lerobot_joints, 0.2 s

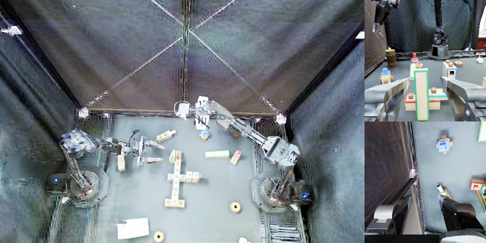R joints -36 14 -17 -6 71 -32, 312 -73 235, 30 22 -93, -95 7 -29, 47. L joints 48 14 58 52 -79 -12, 151 101 132, -6 -100 -1, -100 6 -2, 50. Camera -220 6 1246, 44 0 -90, 3 -100 2
{"right_j1.pos": -36.4, "right_j2.pos": 13.9, "right_j3.pos": -17.0, "right_j4.pos": -6.4, "right_j5.pos": 71.3, "right_j6.pos": -32.2, "right_grip.pos": 77, "left_j1.pos": 48.1, "left_j2.pos": 14.5, "left_j3.pos": 58.0, "left_j4.pos": 52.4, "left_j5.pos": -79.3, "left_j6.pos": -12.2, "left_grip.pos": 82}

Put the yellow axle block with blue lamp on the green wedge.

{"right_j1.pos": -39.6, "right_j2.pos": 19.1, "right_j3.pos": -31.8, "right_j4.pos": -3.1, "right_j5.pos": 89.2, "right_j6.pos": -39.5, "right_grip.pos": 79, "left_j1.pos": 46.2, "left_j2.pos": 20.9, "left_j3.pos": 56.9, "left_j4.pos": 48.5, "left_j5.pos": -82.1, "left_j6.pos": -9.1, "left_grip.pos": 84}
